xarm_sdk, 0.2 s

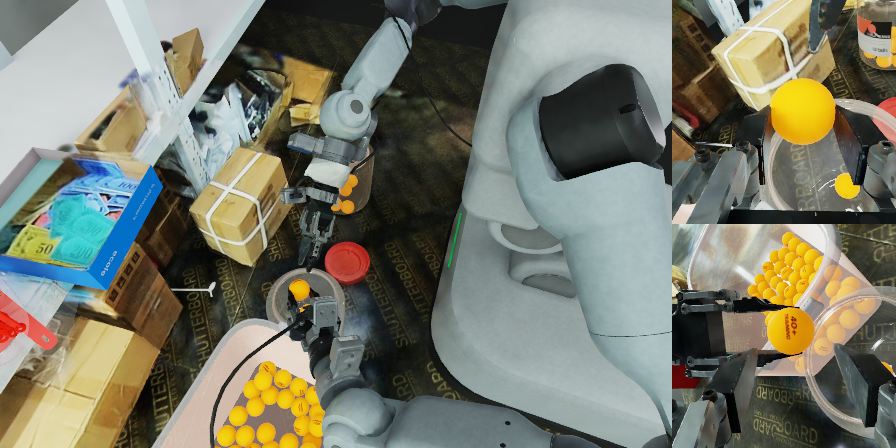R 316 225 323, 0 79 -62, 57 -51 -65, 53. L 312 270 291, 61 -71 -35, -79 -54 -29, 37. Camera 129 578 1023, 19 -54 -82, -94 -33 0
right.set_servo_cartesian([316.1, 224.7, 322.9, -133.6, -26.9, 23.2])
right.set_gripper_position(441)
left.set_servo_cartesian([311.7, 270.3, 291.1, -140.8, -62.9, -91.7])
left.set_gripper_position(313)

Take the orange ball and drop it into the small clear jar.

right.set_servo_cartesian([316.1, 224.5, 322.9, -133.7, -26.9, 23.2])
right.set_gripper_position(442)
left.set_servo_cartesian([312.8, 269.4, 293.2, -140.2, -62.9, -92.3])
left.set_gripper_position(275)
